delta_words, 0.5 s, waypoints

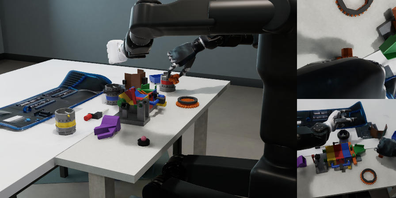R 106 381 1499, -17 96 20, -87 -5 -50, 45, tips -33 82 169, -36 146 179, -33 94 115, -52 95 113, -70 99 108. L -88 247 1440, 30 0 96, -93 22 29, 79, tips 2 75 166, 4 169 177, 14 99 111, 32 102 111, 50 107 111. Camera 466, 0 30 95, 100 0 0

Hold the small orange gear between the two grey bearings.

R right 46 down 26 away 4 tipaway 18 ccw 18 tipleft 27 close 45i500500500 L right 0 tipaway 0 open 5i500500500
